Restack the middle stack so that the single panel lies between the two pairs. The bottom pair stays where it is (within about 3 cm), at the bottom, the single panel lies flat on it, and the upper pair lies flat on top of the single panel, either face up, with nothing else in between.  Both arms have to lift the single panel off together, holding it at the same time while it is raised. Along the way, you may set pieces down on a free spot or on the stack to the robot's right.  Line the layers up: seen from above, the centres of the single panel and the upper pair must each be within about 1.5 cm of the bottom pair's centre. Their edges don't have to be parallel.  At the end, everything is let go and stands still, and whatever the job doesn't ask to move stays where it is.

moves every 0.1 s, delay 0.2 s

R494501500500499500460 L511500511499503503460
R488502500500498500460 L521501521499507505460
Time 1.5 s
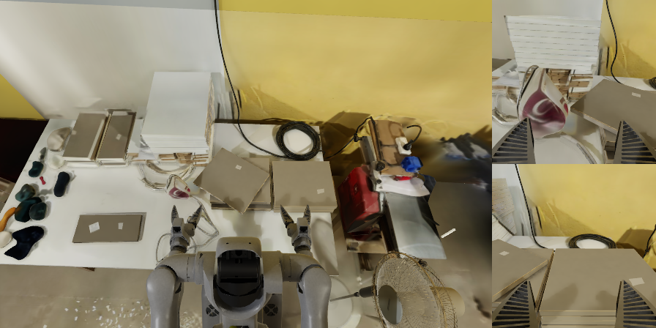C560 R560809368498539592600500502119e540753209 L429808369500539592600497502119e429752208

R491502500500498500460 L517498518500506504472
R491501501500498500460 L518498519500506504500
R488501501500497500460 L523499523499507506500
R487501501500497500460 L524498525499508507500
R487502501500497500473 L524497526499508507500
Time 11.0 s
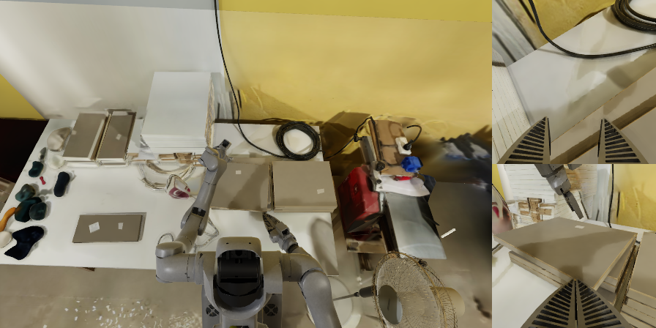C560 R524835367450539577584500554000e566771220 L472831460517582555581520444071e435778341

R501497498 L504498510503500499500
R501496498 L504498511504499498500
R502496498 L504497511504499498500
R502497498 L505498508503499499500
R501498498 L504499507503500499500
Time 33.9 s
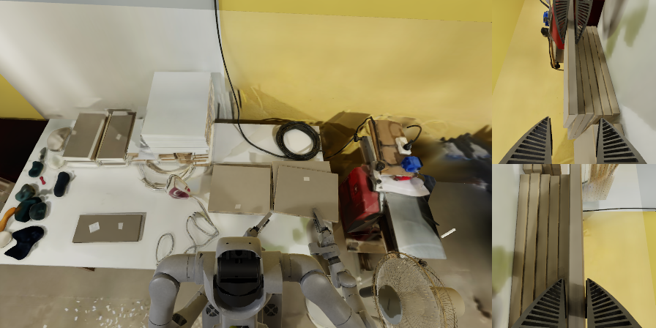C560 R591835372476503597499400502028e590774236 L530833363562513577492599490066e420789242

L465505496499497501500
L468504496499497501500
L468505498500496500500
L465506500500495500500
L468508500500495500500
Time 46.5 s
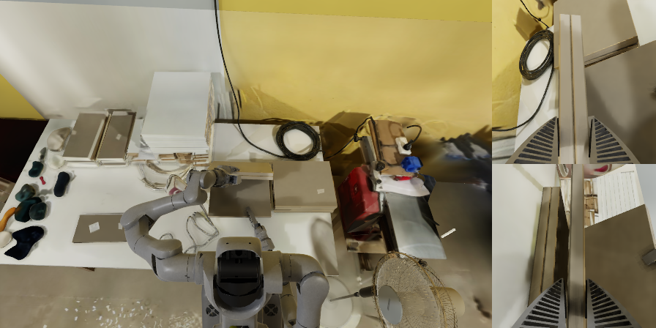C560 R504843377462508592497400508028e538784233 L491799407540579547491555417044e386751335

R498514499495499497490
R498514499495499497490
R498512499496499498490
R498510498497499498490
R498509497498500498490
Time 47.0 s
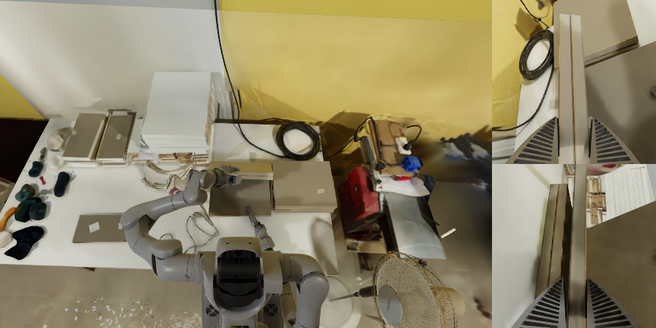C560 R505845379462514592495401513028e538784233 L491799407540579547491555417044e386751335

R498509497
R498509497
R497509497
R497508497
R498506497
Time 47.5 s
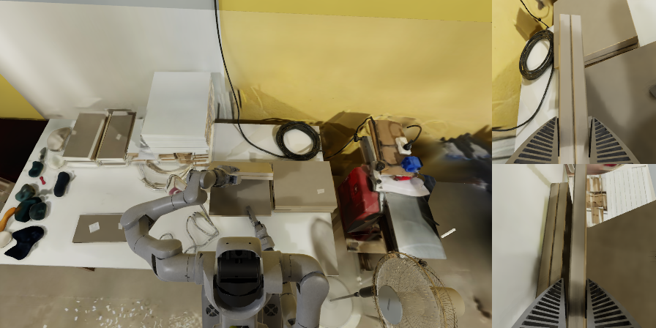C560 R505846379463514592494401513028e537784233 L491799407540579547491555417044e386751335

R500503498
R500502499
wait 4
L500506494504500500490
L500512489508500499490
L500516484508500499490
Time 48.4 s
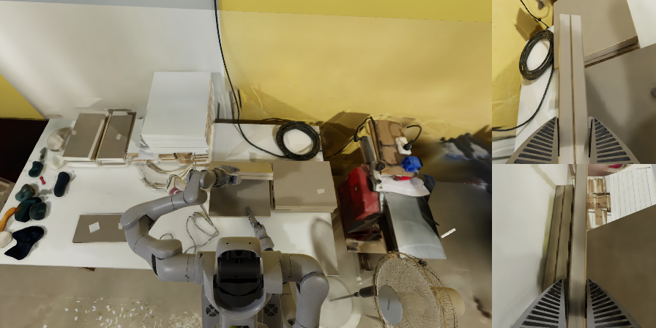C560 R504847378462516591493401514028e537784233 L491799407540578548491556417045e386751334

L498518483508499500490e490507480
L498519483508499500490e491507480
L497518483508500500490
L497519482507500500490
L498519481507500500490
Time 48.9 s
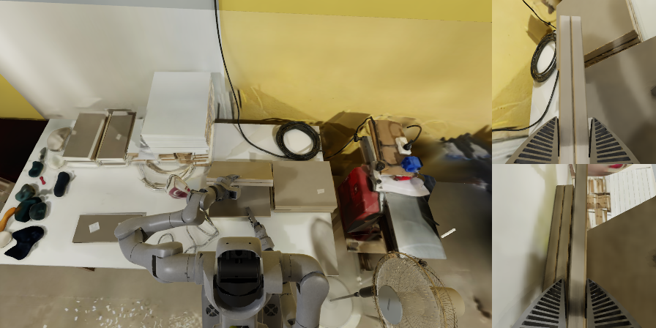C560 R504847378462516591493401514028e537784233 L491805401541568560492569428044e381757324

L499520482508500500490e497519470
L499521483509500500490e498520467
L500523482509500500490
L500523483509500500490
L500519484506500500490
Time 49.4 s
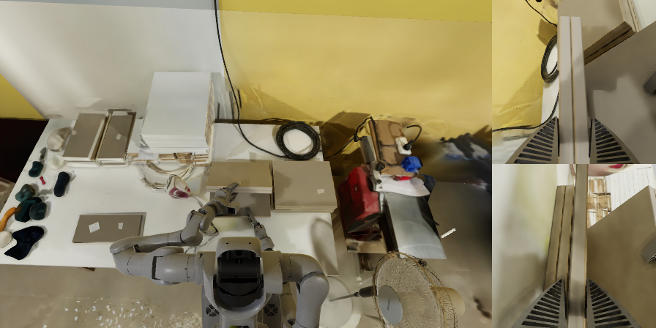C560 R504848378462516591493401515028e537784233 L490812394541557571493580440044e378763310

L500515485505500500490
L501513485505500500490
L502513485504500500490
L502512485504501500490
L503512485504501500490
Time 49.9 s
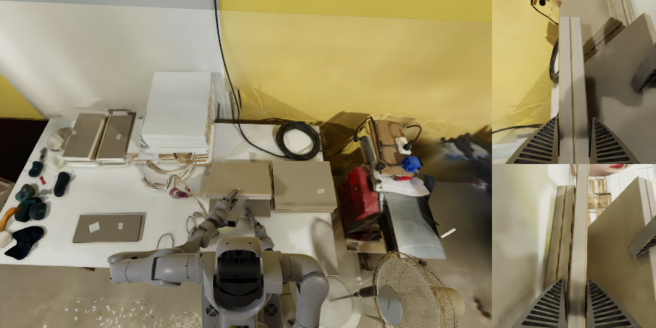C560 R504848378462516591493401515028e537784233 L490818389541547579494587452044e378768301

L503509484e502508483
L503505483501500500490e502507485
L504503481
L504502483
L503502484
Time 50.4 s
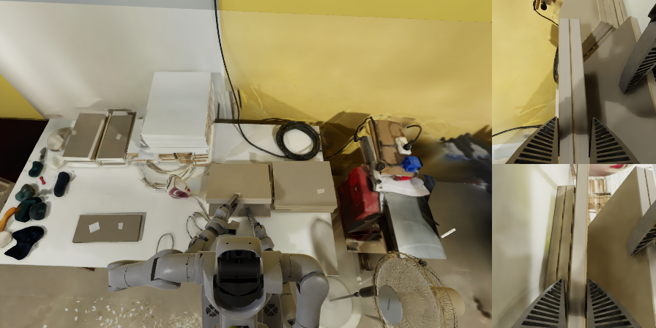C560 R504848378462516591493401515028e537784233 L490820383541541581493590457044e378770294

L503503483
L503503483
L502503483
L502503483
L502503483
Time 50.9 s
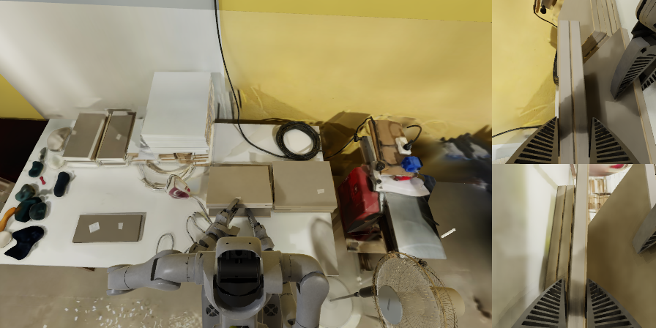C560 R504848378462516591493401515028e537784233 L491820377541541581493590458044e379772291

L502502484
L502502484
R500500500500500500523 L501501489e500501488
R500500500500500500523 L501501494e500500491
R500500500500500500521 L501502496
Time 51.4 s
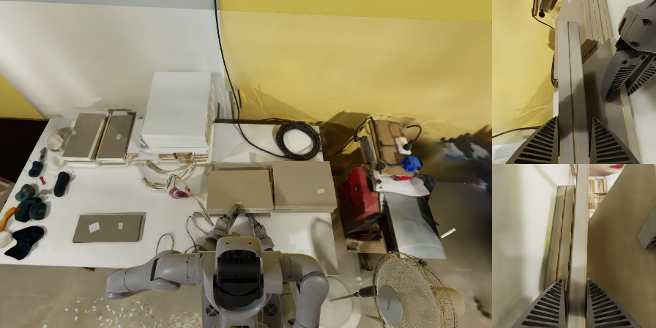C560 R504848378462516591493401515028e537784233 L491821370541542581493590457044e379772287

L502501497
L501501498
L501501498
L501501498
R501500495 L501501498
R501500490 L501501498
R503501481
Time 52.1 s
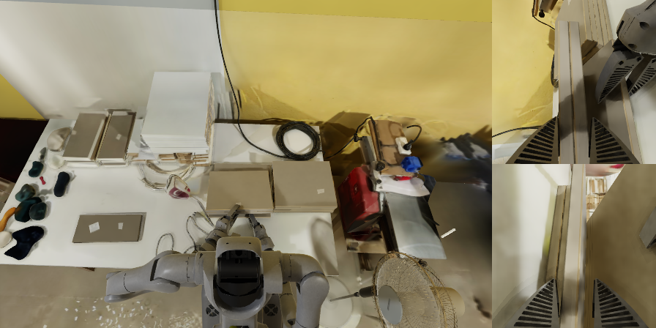C560 R504848378463516591493401515050e537783233 L491821369541542581493590457044e379772285

R503501475
R504502470 L500504498502500500490
R505502468 L500508497504500500490
R507504465 L500513496506500500490
R508504464 L500515495508500500490
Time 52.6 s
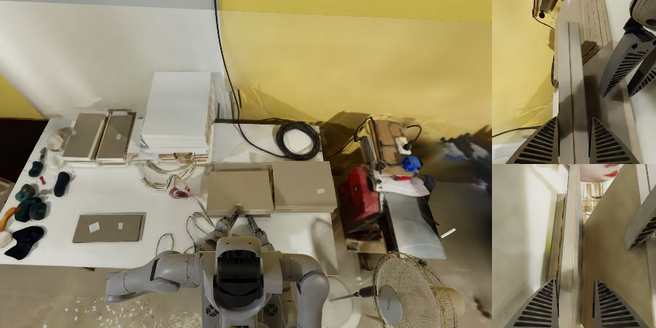C560 R506846369463515592494401513051e538778227 L491822368541541582494591458044e379773285

R510503469496502499500 L499518495508500500490
R513502473494505498500 L499518495509500500490
R514501475494507498500 L499519495509500500490
R513501475494508498500 L500519496508500500490
R507503483495505499474 L500517497508500500490
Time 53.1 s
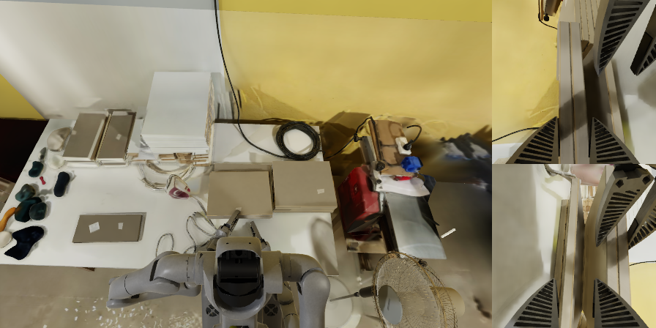C560 R511844355467518593493402517051e539769218 L491830366542529586494596471043e382776281

R502504491497501500474e502492495 L500516498507500499490
R499504496498500500491e505499498 L500515499507500499490
R499504497 L500514499507499500490
R499504497 L500511500506499500490
R499504497 L499509501504500500490
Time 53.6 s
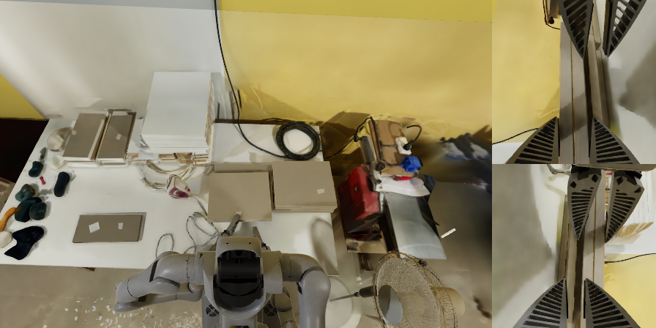C560 R513844351473522594493403521023e537762214 L491839364542517589495599484043e387781278

R499504498 L499504501502500500525
R499503498 L499501502501500500525e502501495
R499501499 L499500502501499500523
R499501499 L497507498
L497507498
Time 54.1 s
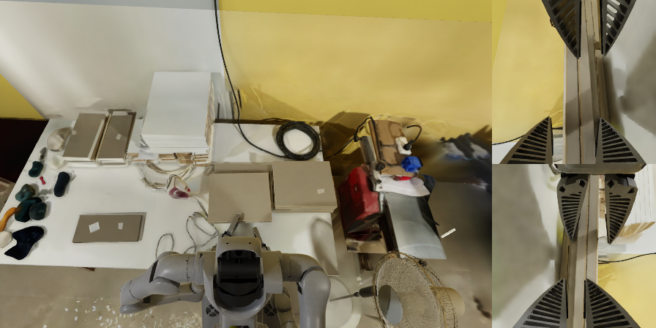C560 R513844350473523593493403522024e537762214 L492839364542510590496599490065e390784276

L496507500
L497506500
L494503489
L491499478
L488498471
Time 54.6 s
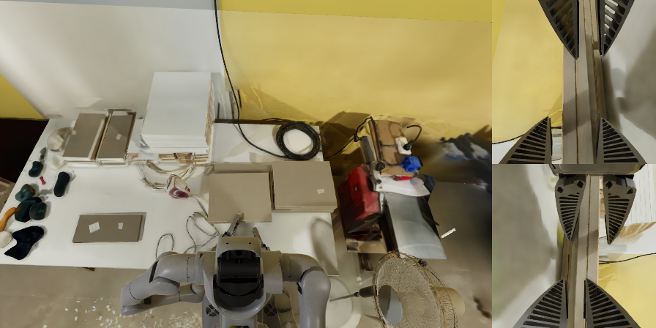C560 R513845350473523593493403522024e537762214 L491840363542511590496599490066e390784275

L487499471
L490500478
L488503486497498501460
L486505492497497501460
L487506495497497501478
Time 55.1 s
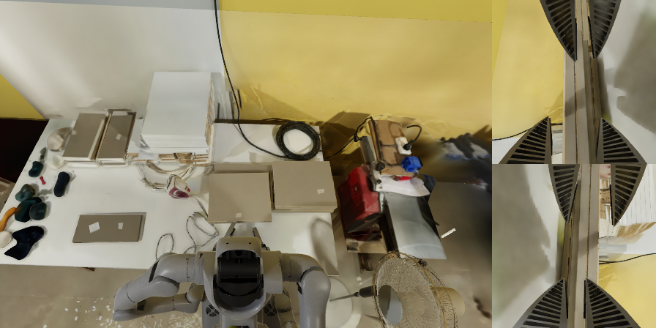C560 R513845350473524593493403522024e537762214 L486839353541512590495599489057e387780271

L492503498498498501500
L493503499498497501500
L493504499498497501500
L494503499498497500500
L495503499498497500500
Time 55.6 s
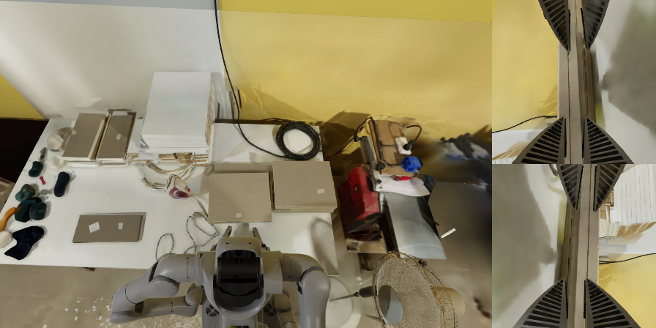C560 R513845350473524593493403522024e537762214 L481842351537516592494599485024e386779269

L495503499498497500500
L495503499498497501500
L495503500498498501500
L497500500
hold
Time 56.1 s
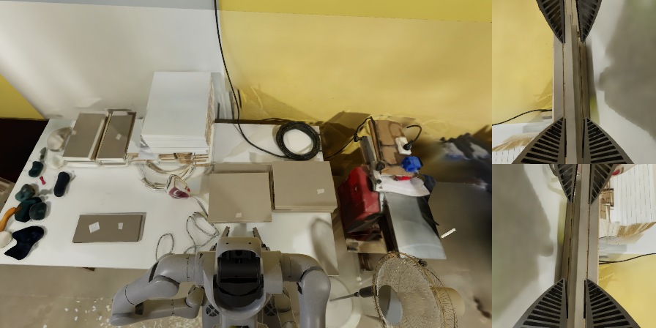C560 R513845350473524593493403522024e537762214 L478843351532520593494598481024e386779267

hold
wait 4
R499500504 L499501504
R498500508 L498501508
R497499511 L498499510
R497498511 L498499510
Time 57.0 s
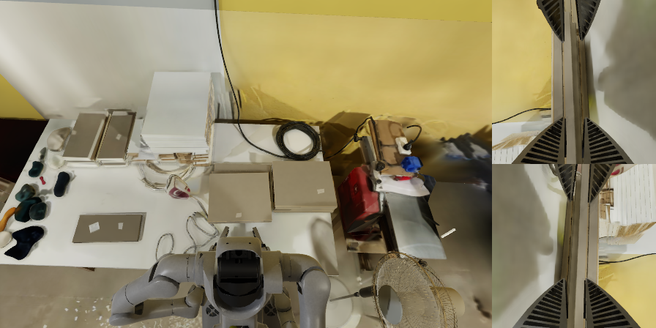C560 R513845350473524593493403523024e537762214 L477844351532521593494598480024e386779268

R496498511 L498499510
R496499511 L499499511
R496499512 L499499511
R496499511 L498499511
R496498512 L499499512
